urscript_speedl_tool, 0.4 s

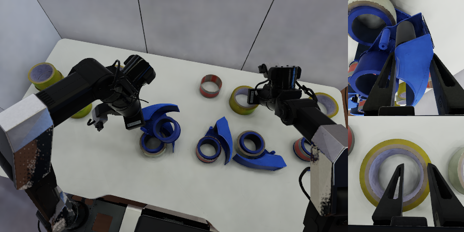R 285 617 381, -2 74 67, 100 1 2, 29. L -99 559 263, 17 97 16, -25 -11 96, 39. Camera 690, 0 91 42, 100 0 0

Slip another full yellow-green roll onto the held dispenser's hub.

speedl(in_tool([-0.011, 0.027, -0.004, -0.04, -0.03, 0.02]), a=5) # right
rq_move(180) # right
speedl(in_tool([0.000, 0.000, 0.000, 0.00, 0.00, 0.00]), a=5) # left
rq_move(255) # left
